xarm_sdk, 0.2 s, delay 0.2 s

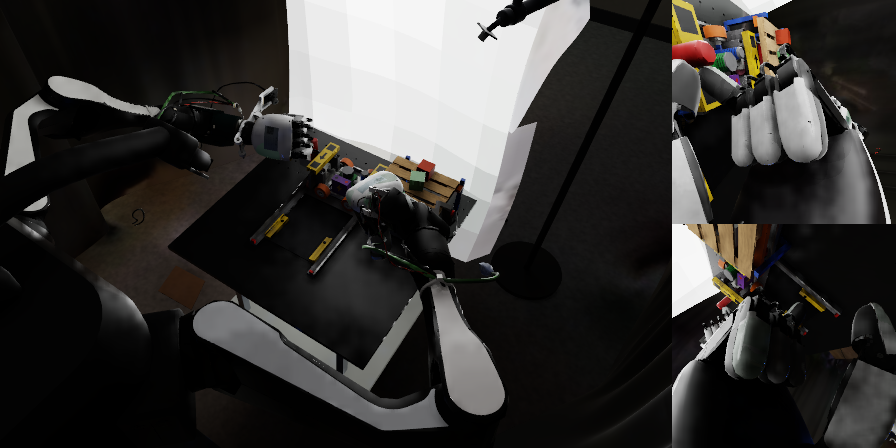R 386 -170 133, -25 23 -94, -68 -74 0, 51, tips 35 109 72, 37 33 78, 23 74 6, 39 72 -7, 54 70 -19. L 561 98 104, 37 -33 -87, -5 -94 33, 0, tips 36 -87 70, 35 -60 71, 19 -74 13, 34 -73 -1, 49 -73 -14. Camera -164 -429 899, 55 34 -77, 53 -85 0
right.set_servo_cartesian([386.5, -169.5, 132.5, -179.8, 19.9, -42.4])
right.set_gripper_position(459)
right.move_thumb(35.1, 108.5, 71.7)
right.move_index(37.1, 33.4, 77.8)
right.move_middle(23.1, 74.3, 5.8)
right.move_ring(38.7, 72.4, -6.9)
right.move_little(54.2, 70.5, -19.4)
left.set_servo_cartesian([561.3, 97.9, 103.7, 159.2, -21.4, 4.8])
left.set_gripper_position(0)
left.move_thumb(36.3, -86.5, 69.5)
left.move_index(34.6, -59.7, 71.4)
left.move_middle(19.3, -73.6, 13.4)
left.move_ring(34.0, -73.2, -0.6)
left.move_little(48.6, -72.9, -14.3)

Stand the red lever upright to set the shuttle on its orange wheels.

right.set_servo_cartesian([386.7, -169.4, 132.6, -179.8, 19.9, -42.4])
right.set_gripper_position(502)
right.move_thumb(35.2, 108.3, 71.7)
right.move_index(37.1, 33.8, 77.8)
left.set_servo_cartesian([549.8, 116.6, 103.7, 161.7, -22.7, 2.6])
left.set_gripper_position(1)
left.move_thumb(36.4, -87.0, 69.7)
left.move_index(34.7, -59.2, 71.6)
left.move_little(48.5, -72.9, -14.4)
